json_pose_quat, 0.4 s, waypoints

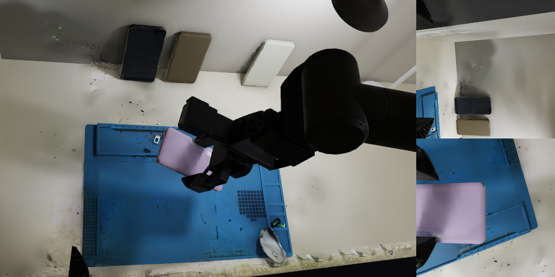R 413 -54 124, 17 22 -96, 93 -37 8, 71. L 272 224 238, 96 -14 -23, -14 -99 0, 108. Camera 160 199 846, 36 -35 -87, -13 -94 32
{"right": {"position": [0.413, -0.054, 0.124], "rotation": [0.041, -0.816, -0.561, -0.134], "gripper": 0.071}, "left": {"position": [0.272, 0.224, 0.238], "rotation": [0.045, 0.783, -0.054, 0.618], "gripper": 0.108}}

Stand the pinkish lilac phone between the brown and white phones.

{"right": {"position": [0.466, -0.099, 0.128], "rotation": [0.031, -0.860, -0.408, -0.304], "gripper": 0.031}}
